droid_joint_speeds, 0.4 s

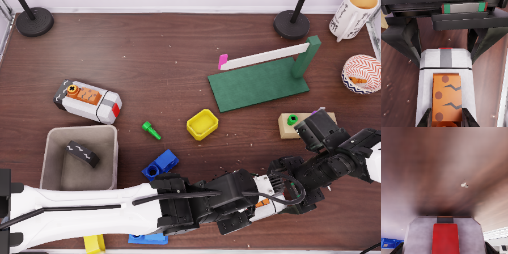R joints 32 88 39 -33 -32 104, 158 -194 37, -19 50 -84, -93 -36 0, 75. L joints -77 119 83 -12 -3 -3, 133 -121 80, 20 -63 -76, -95 -30 0, 30. Camera 3 0 723, 43 0 -90, 0 -100 0

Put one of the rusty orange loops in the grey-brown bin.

[0.00, 0.00, 0.00, 0.00, 0.00, 0.00, 0.64, -0.01, -0.28, -0.42, 0.13, -0.01, -0.01, 1.00]
